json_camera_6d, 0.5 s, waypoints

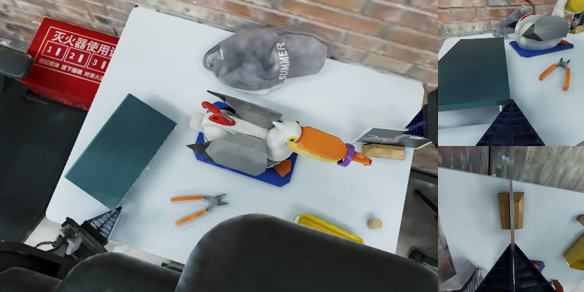R 404 -31 781, -14 24 96, -11 96 -25, 4. L -226 145 823, 62 -65 44, 77 62 -16, 0. Camera 872, 0 -26 -97
{"right": {"position": [0.404, -0.031, 0.781], "rotation": [0.984, 0.141, 0.112, -0.109, 0.961, -0.253], "gripper": 0.004}, "left": {"position": [-0.226, 0.145, 0.823], "rotation": [0.165, -0.441, -0.882, 0.771, 0.616, -0.164], "gripper": 0.000}}

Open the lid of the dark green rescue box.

{"right": {"position": [0.404, -0.031, 0.782], "rotation": [0.985, 0.135, 0.108, -0.103, 0.960, -0.259], "gripper": 0.030}, "left": {"position": [-0.230, 0.130, 0.779], "rotation": [0.165, -0.440, -0.883, 0.770, 0.617, -0.164], "gripper": 0.000}}
